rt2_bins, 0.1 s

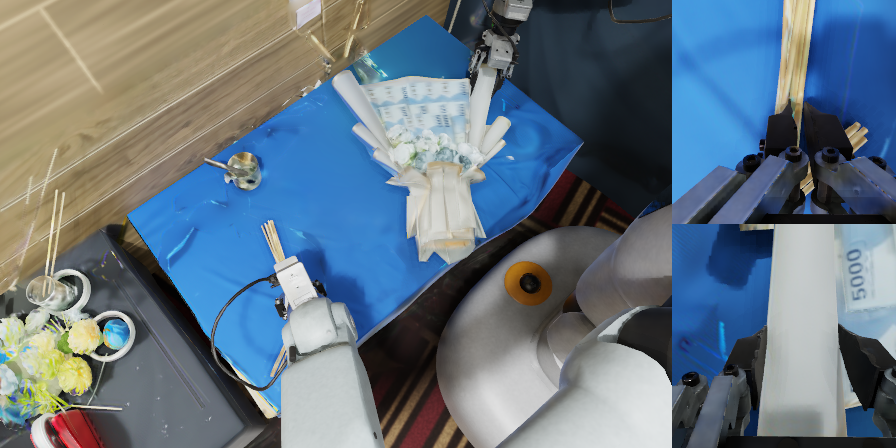R 468 -247 40, -20 28 -94, 81 59 0, 44. L 412 370 14, 48 -13 -87, -27 -96 0, 7. Camera 165 466 930, 29 -25 -92, -67 -75 -1

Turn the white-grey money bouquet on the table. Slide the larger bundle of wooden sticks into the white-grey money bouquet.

0 128 128 128 128 128 128 167 128 128 128 128 128 128 255
